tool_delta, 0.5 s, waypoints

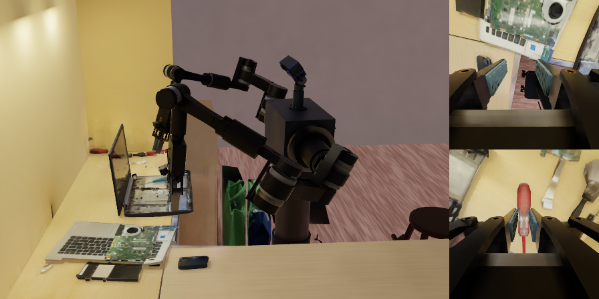R -301 757 2075, -29 93 -20, -58 0 81, 19. L -158 683 1392, -9 100 -1, -22 -1 97, 47. Base. Camera 832, 0 34 94, 100 0 0

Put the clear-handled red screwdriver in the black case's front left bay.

R597337532519498442481 L500500500500500500501 B500500500
